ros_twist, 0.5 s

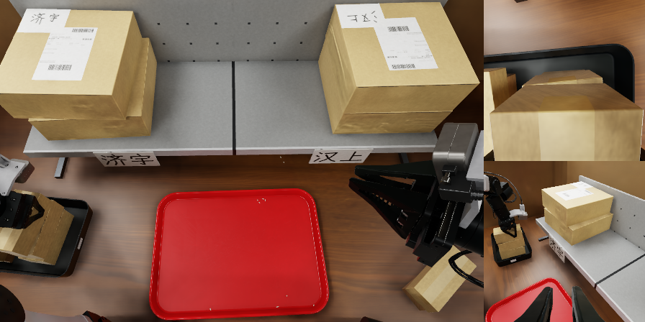R 190 -136 472, 51 82 -25, 85 -52 0, 16. L 258 461 138, 24 -5 -97, -16 -99 1, 60. Camera 51 0 784, 46 -1 -89, 1 -100 1

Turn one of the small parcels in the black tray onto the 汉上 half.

right_twist: {linear: {x: 0.059, y: 0.028, z: -0.187}, angular: {x: 0.66, y: 0.80, z: -0.16}}
right_gripper: {position: 0.093}
left_twist: {linear: {x: 0.012, y: -0.095, z: 0.116}, angular: {x: 0.02, y: -0.26, z: 0.31}}
left_gripper: {position: 0.019}
